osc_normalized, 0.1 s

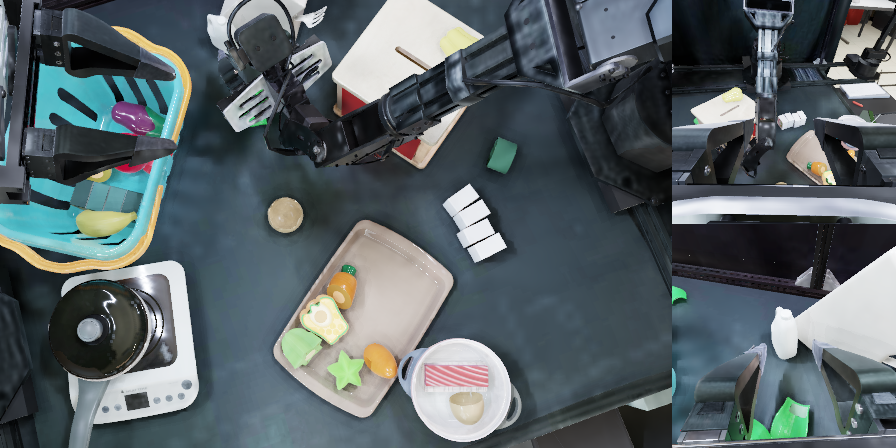R 267 7 54, 90 29 -33, 30 -95 0, 43. L 81 76 330, -26 -89 -37, -97 23 10, 51. Camera -104 3 707, 16 -6 -99, -32 -95 0

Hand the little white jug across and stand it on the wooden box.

[0.002, 0.000, 0.000, 0.000, 0.000, 0.000, -0.37, 0.000, -0.001, -0.003, 0.003, 0.004, 0.002, -0.67]
